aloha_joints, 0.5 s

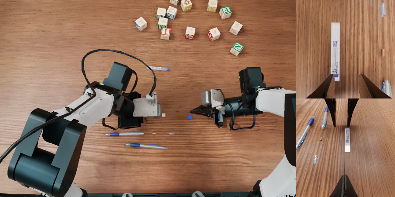R joints 2 108 43 -21 -66 -85, 266 -92 56, 1 90 -43, 100 -2 -2, 0. L joints -22 102 50 -28 29 66, 260 63 25, -3 -51 -86, -100 1 4, 29. Camera 30 54 898, 32 -1 -95, -1 -100 0
[-0.392, 1.778, 0.865, -0.484, 0.499, 1.154, 0.31, 0.035, 1.888, 0.752, -0.365, -1.149, -1.486, 0.00]

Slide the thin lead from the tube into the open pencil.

[-0.172, 1.625, 0.689, -0.553, 0.640, 1.423, 0.32, 0.035, 1.888, 0.752, -0.366, -1.149, -1.486, 0.00]
